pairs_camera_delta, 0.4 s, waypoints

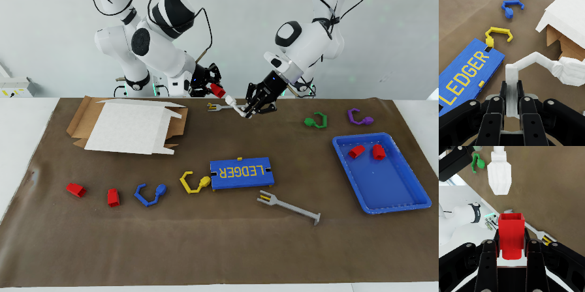R -11 -208 938, 57 18 80, -68 65 34, 32. L 97 -114 896, -64 67 37, -58 -74 35, 14. Camera 876, 2 -58 -82

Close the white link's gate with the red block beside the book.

R: position x=+12 y=+0 z=-9 rotation rx=+0.4 ry=+1.8 rz=-2.0 grip=-31 | L: position x=+0 y=+0 z=+0 grip=-14
